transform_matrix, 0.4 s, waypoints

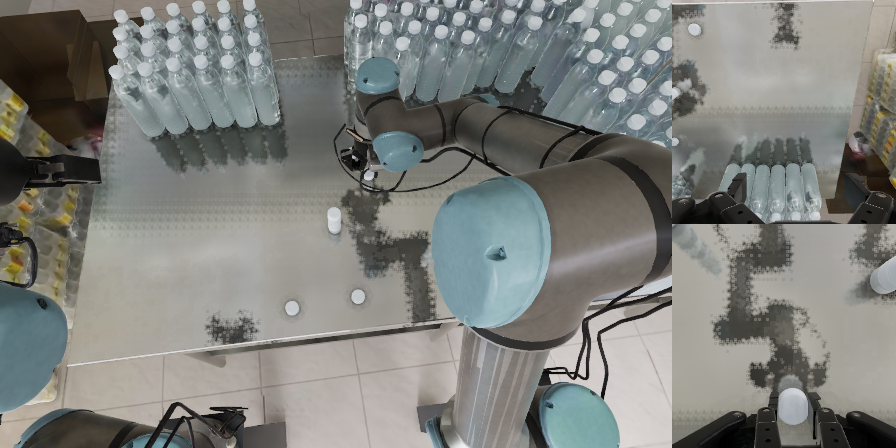R 569 -93 32, 0 0 -100, 0 100 0, 28. L 373 363 413, 47 0 -88, 1 100 0, 87. Camera 55 27 866, 42 -3 -91, -11 -99 -2
right matrix: -1.000 -0.002 -0.003 0.569 -0.002 1.000 0.003 -0.093 0.003 0.003 -1.000 0.032; gripper: 0.028
left matrix: -0.885 0.010 0.466 0.373 0.009 1.000 -0.003 0.363 -0.466 0.002 -0.885 0.413; gripper: 0.087

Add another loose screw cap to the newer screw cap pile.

right matrix: -1.000 -0.002 -0.003 0.465 -0.002 1.000 0.003 -0.007 0.003 0.003 -1.000 0.119; gripper: 0.015
